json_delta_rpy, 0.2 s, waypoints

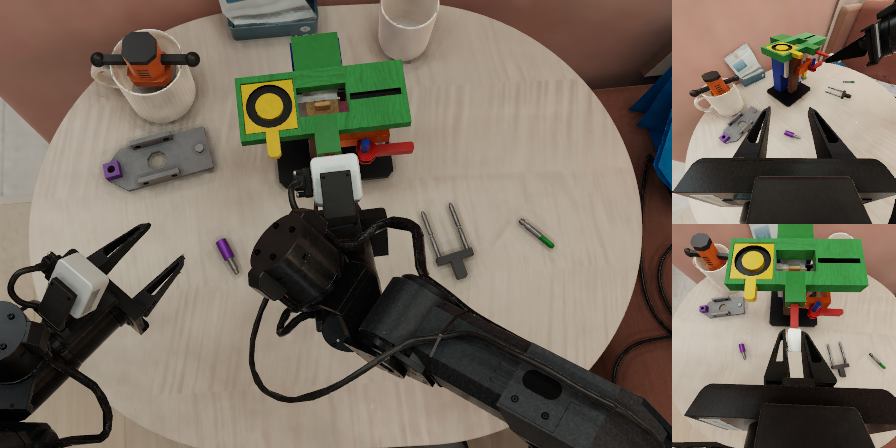R 384 15 180, 78 4 -62, 6 -100 0, 15. L 340 200 174, 72 -66 -21, -68 -74 1, 49. Camera 159 26 910, 26 -1 -97, -6 -100 0

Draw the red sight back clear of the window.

{"right": {"position": {"x": -2.4, "y": 0.2, "z": 1.1}, "rotation": {"roll": -0.2, "pitch": 0.0, "yaw": 0.0}, "grip": 0.00}, "left": {"position": {"x": 0.4, "y": -0.8, "z": -0.3}}}
